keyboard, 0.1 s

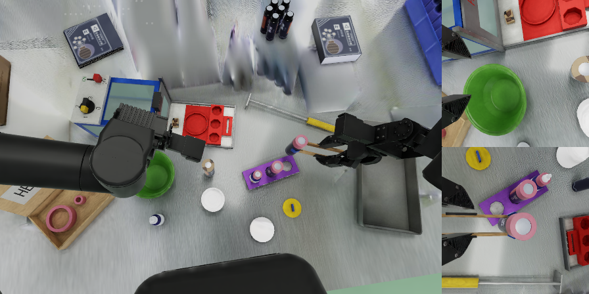R 285 677 178, -36 93 11, 24 -2 97, 34. L -195 657 171, -23 97 5, -23 0 -97, 51. Camera 830, 0 96 27, 100 0 0

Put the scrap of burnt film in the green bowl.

R> f3 s4 x15
